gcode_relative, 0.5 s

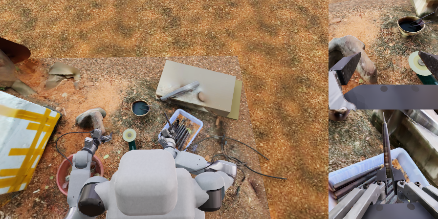R 457 -119 126, 80 -12 -58, 28 -78 55, 10. L 420 330 229, 77 -22 -60, -28 -96 -1, 101. Camera -12 -34 1569, 39 -2 -92, -3 -100 1

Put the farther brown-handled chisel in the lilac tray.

T1 G91 G1 X-30.6 Y-18.3 Z-22.4 A13.1 B4.7 C-15.4 S0.0
